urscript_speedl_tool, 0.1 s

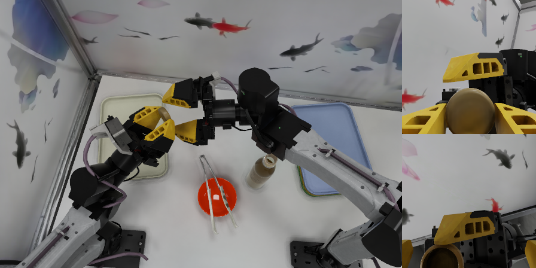R -52 527 277, -99 12 2, 11 96 -25, 91. L -69 505 259, 67 -46 58, 54 -22 -81, 36. Camera 874, 1 91 40, 100 -2 0

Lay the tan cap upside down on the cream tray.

speedl(in_tool([0.000, 0.000, 0.000, 0.00, 0.00, 0.00]), a=5) # right
rq_move(6) # right
speedl(in_tool([0.000, 0.000, 0.000, 0.00, 0.00, 0.00]), a=5) # left
rq_move(255) # left
